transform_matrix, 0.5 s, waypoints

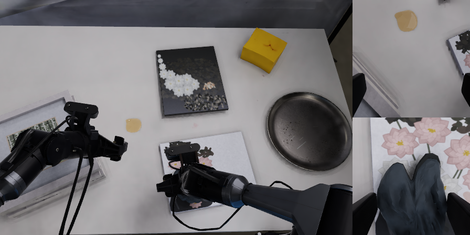R 181 -66 54, 22 4 -98, 13 -99 -1, 73. L 267 139 147, 34 -32 -88, -31 -93 22, 100. Camera 1 3 860, 42 -6 -91, -5 -100 4
right matrix: 0.968 0.130 0.216 0.181 0.124 -0.991 0.043 -0.066 0.220 -0.015 -0.975 0.054; gripper: 0.073
left matrix: 0.887 -0.310 0.342 0.267 -0.199 -0.925 -0.322 0.139 0.417 0.218 -0.883 0.147; gripper: 0.100

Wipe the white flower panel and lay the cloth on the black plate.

right matrix: 0.972 0.106 0.210 0.161 0.103 -0.994 0.024 -0.037 0.211 -0.002 -0.977 0.024; gripper: 0.062
left matrix: 0.887 -0.307 0.345 0.268 -0.197 -0.927 -0.319 0.139 0.417 0.216 -0.883 0.147
